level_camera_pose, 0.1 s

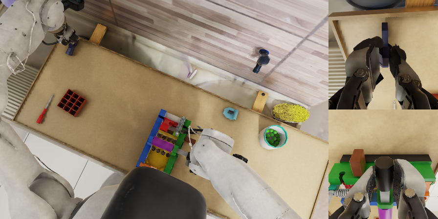R 101 926 42, -1 100 0, -40 0 -92, 21. L -330 987 463, 4 100 8, 89 0 -45, 8. Camera 1060, 0 98 21, 100 0 0
R525732261499600500460500408021 L418747366504600508589500455008

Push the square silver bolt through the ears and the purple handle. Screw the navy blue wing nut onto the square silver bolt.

R522731262499600500461500408016 L418747366504600508589500455000
